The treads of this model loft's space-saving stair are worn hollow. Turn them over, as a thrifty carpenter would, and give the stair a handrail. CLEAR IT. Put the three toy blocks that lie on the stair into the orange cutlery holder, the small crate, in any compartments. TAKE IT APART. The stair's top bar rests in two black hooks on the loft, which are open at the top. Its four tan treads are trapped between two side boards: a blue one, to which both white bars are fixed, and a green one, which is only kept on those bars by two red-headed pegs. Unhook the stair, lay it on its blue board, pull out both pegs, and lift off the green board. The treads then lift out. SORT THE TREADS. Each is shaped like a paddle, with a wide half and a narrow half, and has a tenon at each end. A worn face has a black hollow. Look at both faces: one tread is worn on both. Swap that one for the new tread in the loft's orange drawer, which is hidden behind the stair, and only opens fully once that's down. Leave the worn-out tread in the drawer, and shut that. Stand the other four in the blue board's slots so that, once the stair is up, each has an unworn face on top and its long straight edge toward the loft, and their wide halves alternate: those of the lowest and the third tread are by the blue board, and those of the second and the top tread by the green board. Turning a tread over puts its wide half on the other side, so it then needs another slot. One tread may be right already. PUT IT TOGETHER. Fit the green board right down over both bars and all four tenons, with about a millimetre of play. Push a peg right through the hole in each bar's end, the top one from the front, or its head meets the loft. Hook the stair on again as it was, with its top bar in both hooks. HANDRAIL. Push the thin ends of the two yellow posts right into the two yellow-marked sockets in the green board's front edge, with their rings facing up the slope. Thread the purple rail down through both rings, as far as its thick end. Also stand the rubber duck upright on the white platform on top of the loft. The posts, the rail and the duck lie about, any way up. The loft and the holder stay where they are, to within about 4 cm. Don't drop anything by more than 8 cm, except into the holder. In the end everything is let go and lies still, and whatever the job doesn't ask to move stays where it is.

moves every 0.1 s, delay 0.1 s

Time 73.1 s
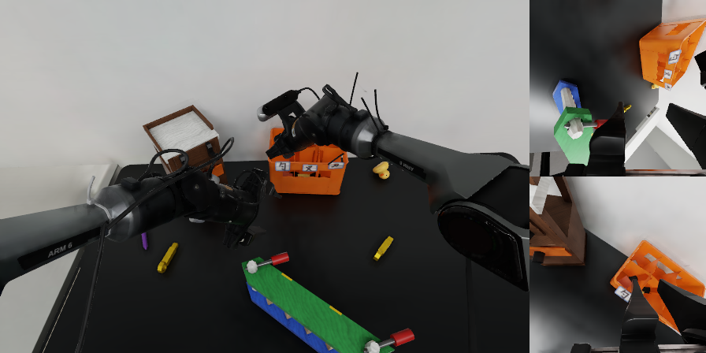C549 R507615374476578557581484556031 L496617328549577541541439568067

R498508469493484490500 L471515529517490509500
R499507475495487492500 L476512523514492508500
R499506472494486492500 L472510523516492510500
R498506468493484491500 L468509523518492512500
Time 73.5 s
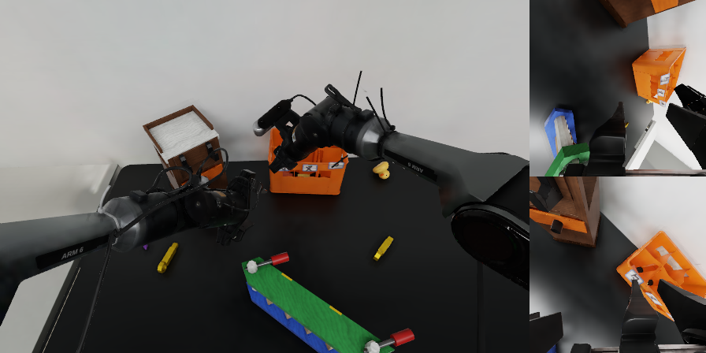C549 R506616366475584549570481569031 L489621335539574555539432563067

R499506462492480490500 L460509524520491515500
R498506458491478491500 L456507523520490516500
R498506457492477492500 L454504520520489517500
R498505457492476493500 L454501517520490518500
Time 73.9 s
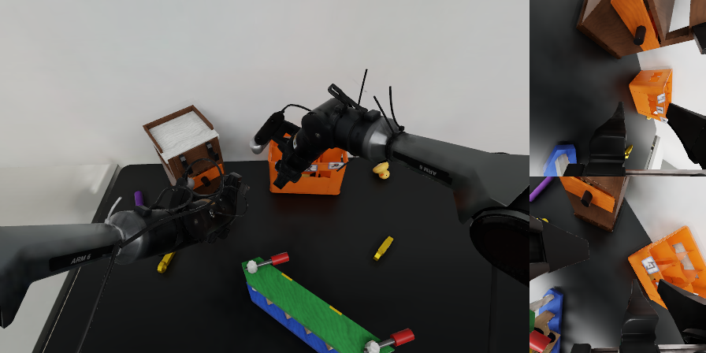C549 R506617355474589537552481583031 L478624341524566571544427553067

R498504457492476494500 L455498514518490519500
R498503456492476495500 L456497511517491519500
R498502456492476496500 L465499514513493516500
R498501456492475496500 L473503518511494512500
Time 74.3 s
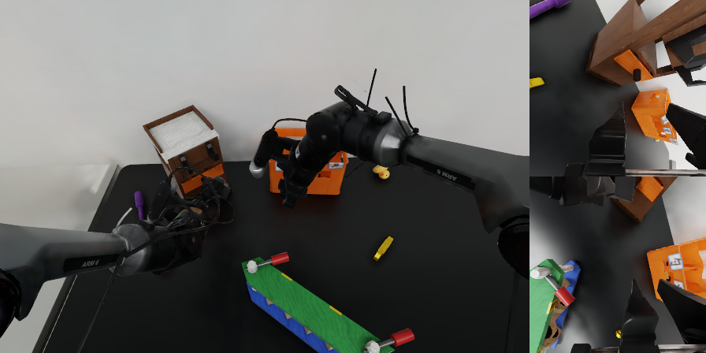C549 R505617341472593522528486595031 L465624345505556583552428545067

R498500456493475497500 L484504519507497508500
R499500455493475498500 L492503518505499505500
R499499455493475500500 L498498514505500502500
R499498456493475501500 L500496510505501502500
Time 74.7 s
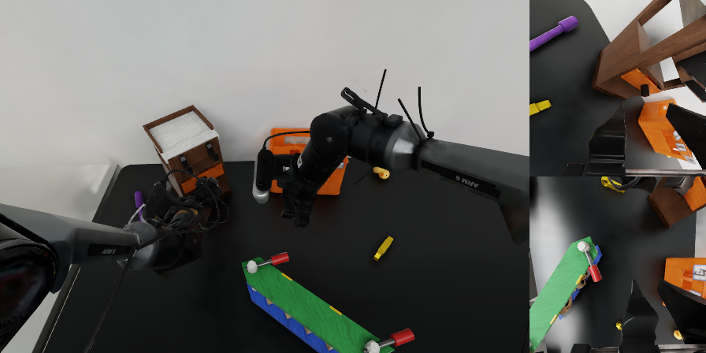C549 R505616328470595508501492600031 L460627348497553585556430545067

R499499469495483501500 L500495507504501501500
R499500471495485501500 L500495506504500501500
R499501473495486501500 L500495506504500501500
R500501473495486501500 L500495506504500501500
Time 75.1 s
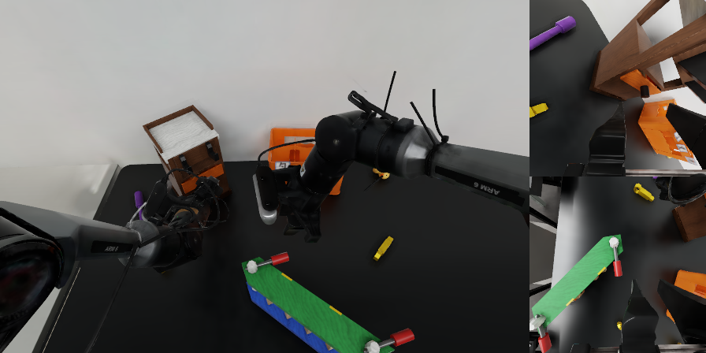C549 R504615319468595498481496598031 L460628349498552585557430544067

R499505477496488501500 L500495506504500501500
R498508482497492501500 L500495506504500501500
R497510487497494500500 L500494506504500501500
R497509489497495500500 L500495505503500500500
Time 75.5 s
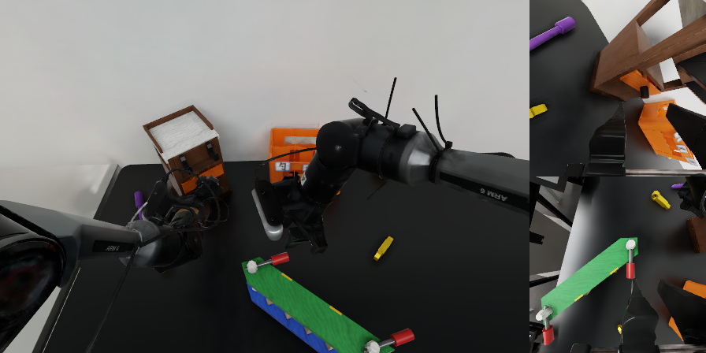C549 R504616313467594491470498595031 L460627350497551586557430544067

R497507493498497501500 L501497503
R497510494 L500498502
R497512495
R496513497
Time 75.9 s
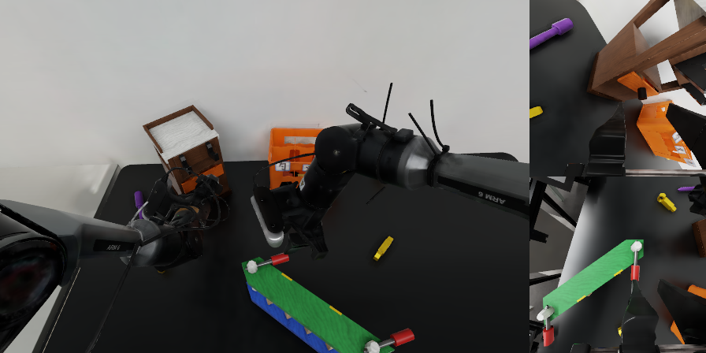C549 R504617311467594489467499594031 L460627350497550586557430543067

R497511497
R498509498
R498507498
R499507498
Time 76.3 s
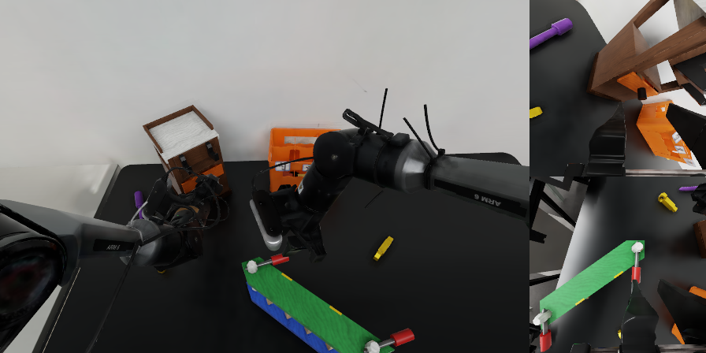C549 R503618310467594490467499594031 L460627350497550587557429542067

R499506498
R499506498
R499506498
R499506498
R499506498
R499505498
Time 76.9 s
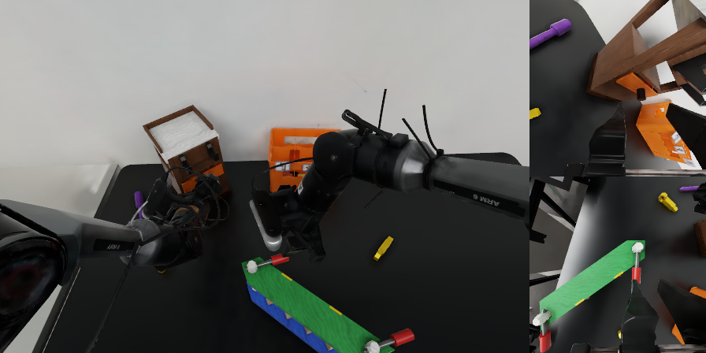C549 R503619310467594489467499594031 L460626351497550587557429542067

R499504499
R499502499
hold
hold
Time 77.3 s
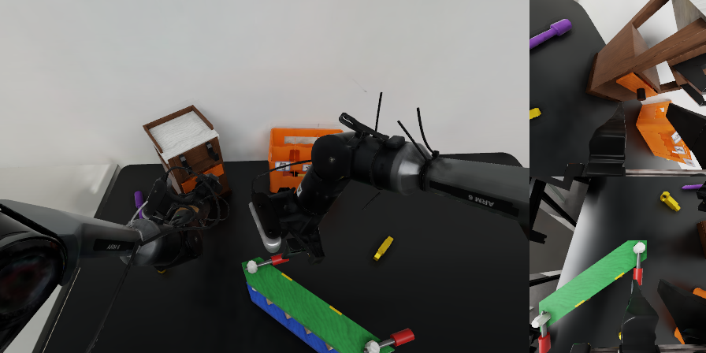C549 R503620310467594488467500594031 L460626351497550587557429542067

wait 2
R500503500
R500505500
R500509499
R499512499
R499509499
R498509499
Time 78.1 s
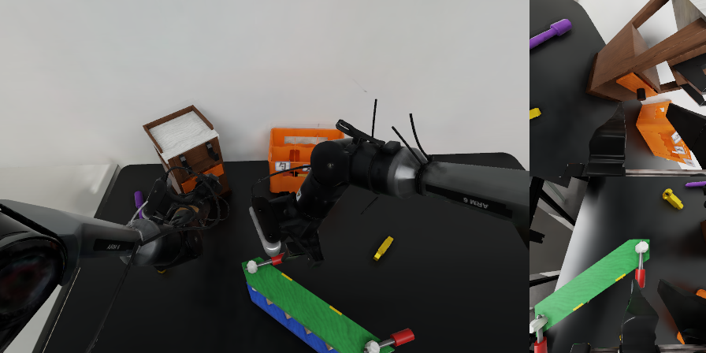C549 R503623309467594488467500594031 L460626351497550587557429542067

R498508499
R498509499
R499506500
R498506500
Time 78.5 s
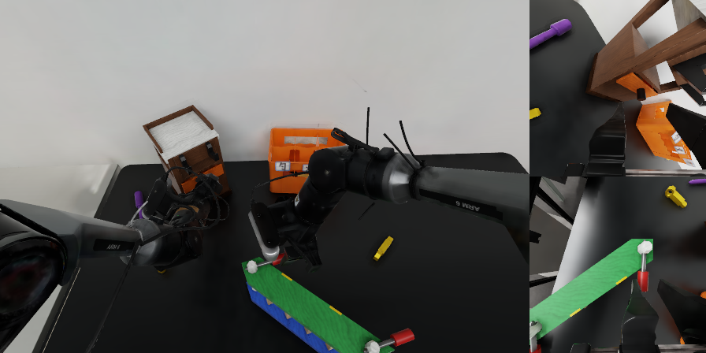C549 R502626309467594488467500594031 L460626351497550587557429542067

R498506500
R498506500
R498505499
R498504499
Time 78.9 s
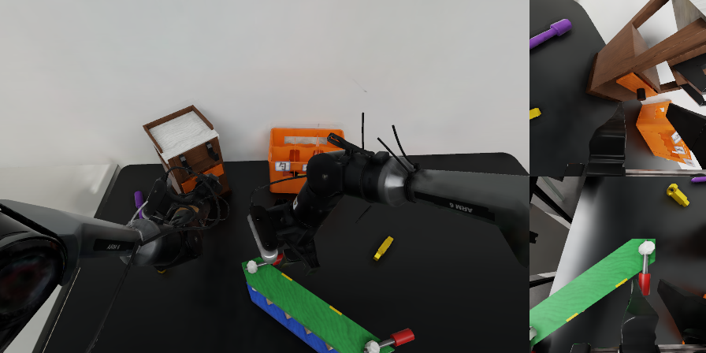C549 R501627309467594488467500594031 L460626351497550587557429542067

R499503500
hold
hold
hold
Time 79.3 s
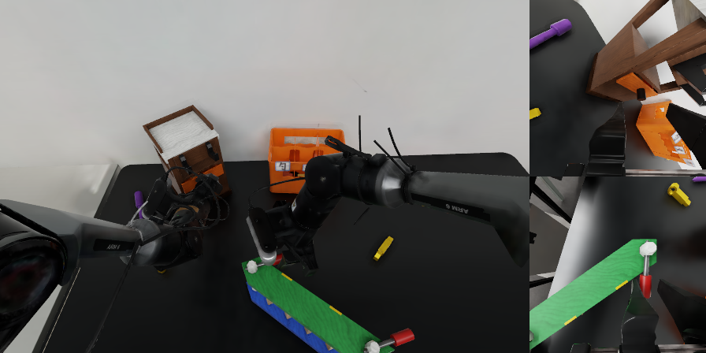C549 R501628309467594488467500594031 L460626351497550587557429542067

hold
R500500500500500499495
R500500500500500499495
R500499500500500500495
R500499500501500500495
R501499501501500500495
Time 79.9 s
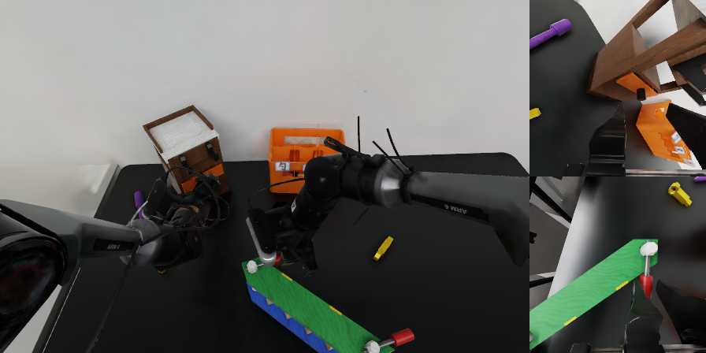C549 R501629309467594488466500594024 L460626351497550587557429542067

R501499501500500500495
R500498501500500500495
R500498501500500500495
R500498500500500500495
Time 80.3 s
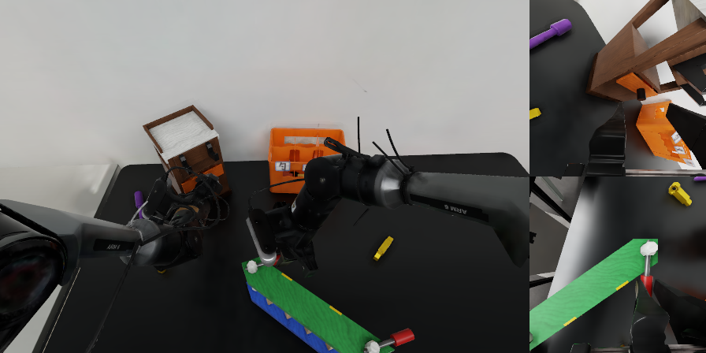C549 R501629309467594488467500594017 L460626351497550587557429542067

R500498501500500500495
R501498500500500500495
R501498500500500500495
R501498500500500500509
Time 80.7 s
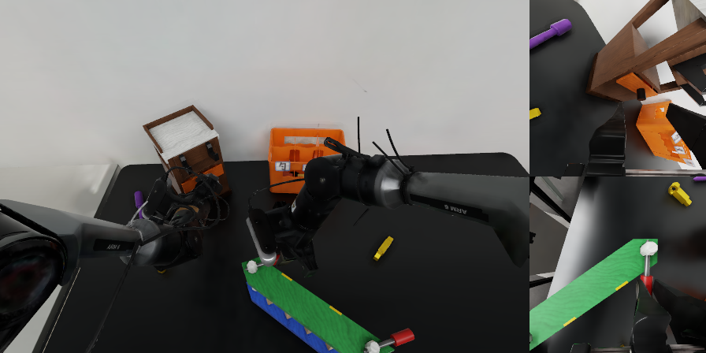C549 R501629309467594488467500594016 L460626351497550587557429542067

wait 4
R502499501
R503499501
R505499502
R509499503
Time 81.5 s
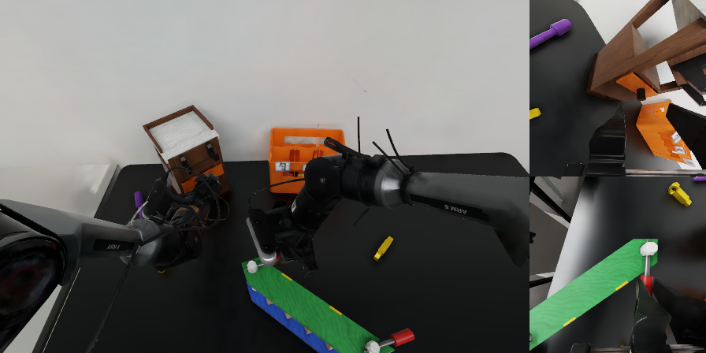C549 R501629309467594488466500594016 L460626351497550587557429542067

R512499504
R512499505
R510499505
R509499504
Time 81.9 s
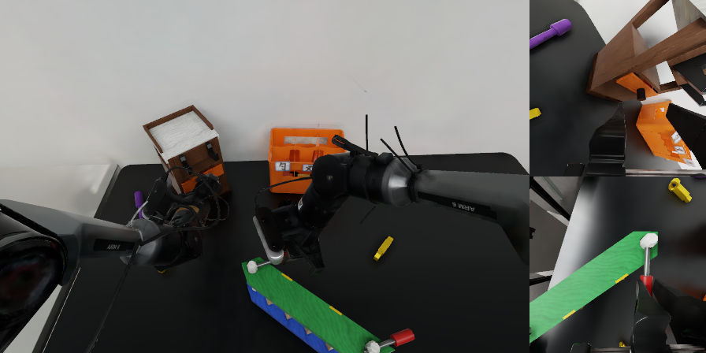C549 R504629310467594488466500594016 L460626351497550587557429542067

R509499504
R508499504
R507498503
R506498503
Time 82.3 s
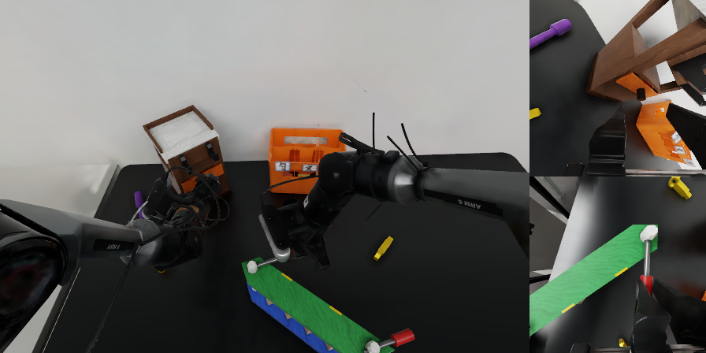C549 R506629311467594489466499594016 L460626351497550587557429542067

R505498502
R503498501
R502498501
R502498501
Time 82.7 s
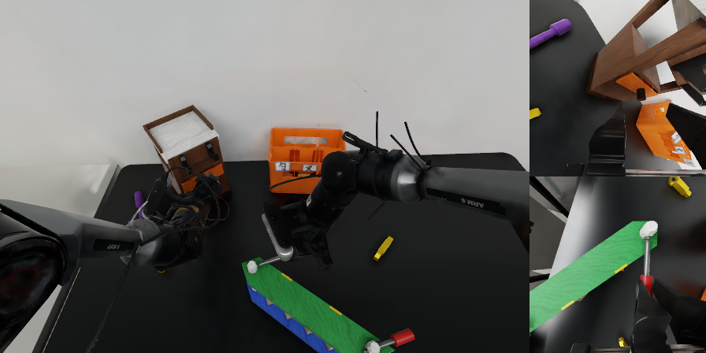C549 R507629311467594489466499594016 L460626351497550587557429542067

R502498501
R502498501
R502498501
R502498501
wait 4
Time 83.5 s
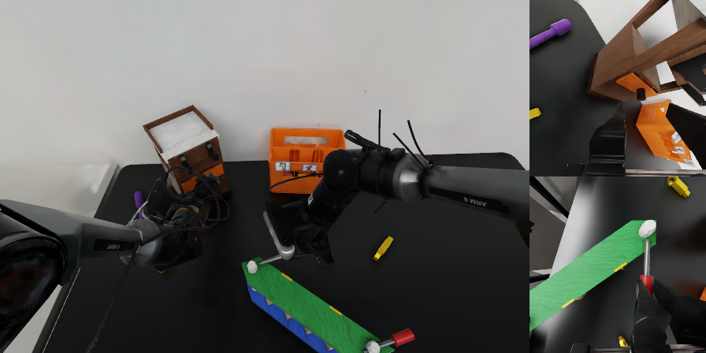C549 R507629311466594489466499594016 L460626351497549587557429542067

hold
R503501501500500499506
R506501503
R514509510
R520518516
R522528519
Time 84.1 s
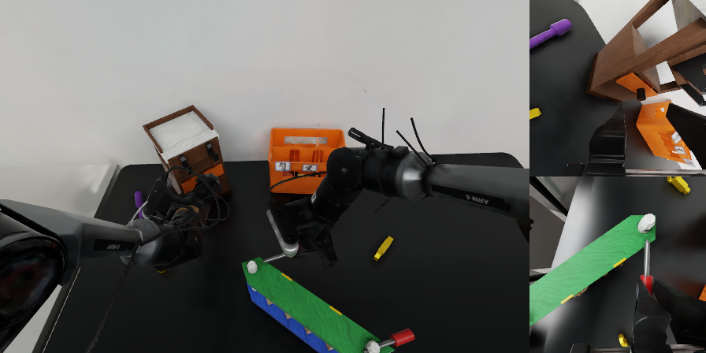C549 R510629313467594489466500594016 L460626351497549587557429542067

R520536520501500499500
R518539521
R516537519502500499500
R514533517
